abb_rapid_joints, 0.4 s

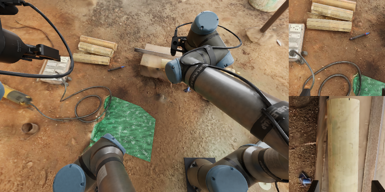R joints -64 -95 -112 -50 79 -56, 570 -199 243, 31 -6 -95, 94 -14 31, 68. L joints -45 -54 -110 -85 72 41, 375 339 482, 48 1 -88, 1 -100 -1, 87. Camera 91 17 818, 41 0 -91, 1 -100 0
T_ROB_R: MoveAbsJ [-63.7,-95.0,-112.4,-49.6,78.5,-56.3], vmax, fine, tool0;
T_ROB_R: g_MoveTo 67.8;
T_ROB_L: MoveAbsJ [-45.5,-54.1,-110.1,-84.8,72.4,40.6], vmax, fine, tool0;
T_ROB_L: g_MoveTo 87.4;

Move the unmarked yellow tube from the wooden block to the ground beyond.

T_ROB_R: MoveAbsJ [-64.8,-100.0,-113.7,-43.2,78.9,-57.5], vmax, fine, tool0;
T_ROB_R: g_MoveTo 78.9;
